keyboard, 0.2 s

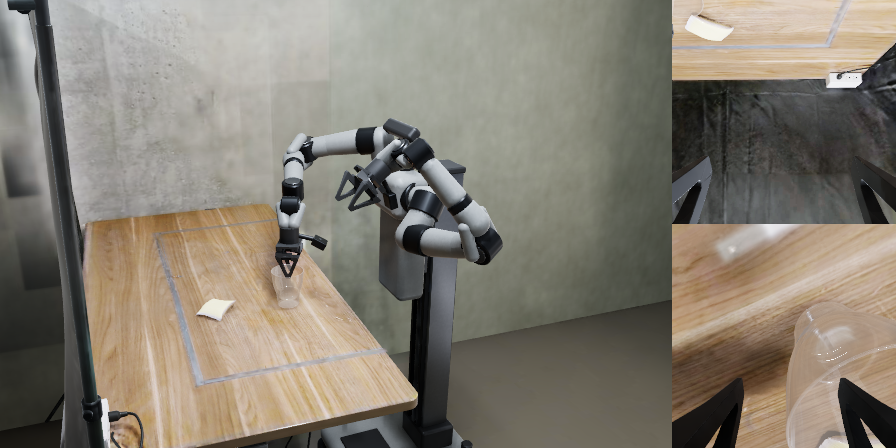R -136 762 1687, -1 100 -7, -8 -7 -99, 59. L 26 498 1531, -72 64 -28, 35 -2 -94, 90. Base. Camera 849, 0 34 94, 100 0 0

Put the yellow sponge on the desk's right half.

R> d1 r5 l1 L> x1
